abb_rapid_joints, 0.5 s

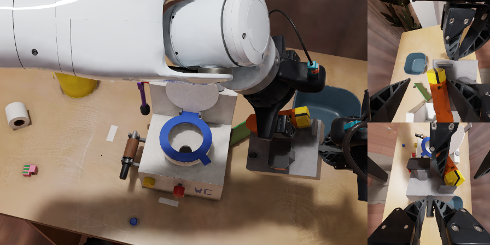R joints 1 -13 6 -114 22 26 68, 409 -212 271, 26 38 -89, 95 7 31, 12. L joints -17 -73 13 -91 -73 46 -19, 458 -141 294, 28 -49 -82, -95 -6 -29, 70. Camera 93 -59 809, 49 12 -86, 24 -97 0
T_ROB_R: MoveAbsJ [1.2,-12.6,6.1,-114.0,22.3,26.5,67.9], vmax, fine, tool0;
T_ROB_R: g_MoveTo 11.9;
T_ROB_L: MoveAbsJ [-17.0,-72.6,12.6,-91.0,-73.0,45.6,-18.6], vmax, fine, tool0;
T_ROB_L: g_MoveTo 69.7;

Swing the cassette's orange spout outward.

T_ROB_R: MoveAbsJ [1.2,-12.6,6.1,-114.1,22.3,26.4,68.0], vmax, fine, tool0;
T_ROB_R: g_MoveTo 0.0;
T_ROB_L: MoveAbsJ [-23.1,-77.3,21.9,-78.9,-69.2,43.7,-30.3], vmax, fine, tool0;
T_ROB_L: g_MoveTo 70.1;
